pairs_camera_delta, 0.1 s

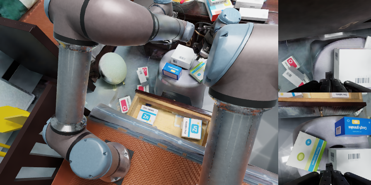R 317 -189 963, -8 31 95, -85 -52 10, 0. L 172 -264 1022, 24 47 85, 82 38 -43, 1. Camera 1217, -19 -39 -90

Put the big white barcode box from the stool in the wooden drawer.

R: position x=+1 y=-1 z=+0 grip=+1 | L: position x=+1 y=+1 z=+2 rotation rx=-0.1 ry=+0.0 rz=+0.2 grip=-1
